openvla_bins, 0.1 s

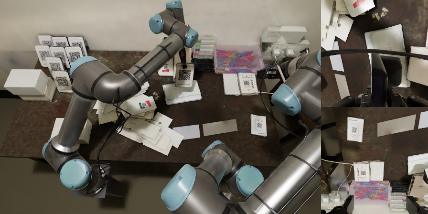R 439 -120 768, 5 -3 100, -100 -3 5, 87. L 133 -232 1070, 24 77 59, 4 -61 79, 25. Camera 1055, -1 -46 -89

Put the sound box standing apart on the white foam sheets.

128 128 128 128 128 128 254 128 130 131 128 128 128 0
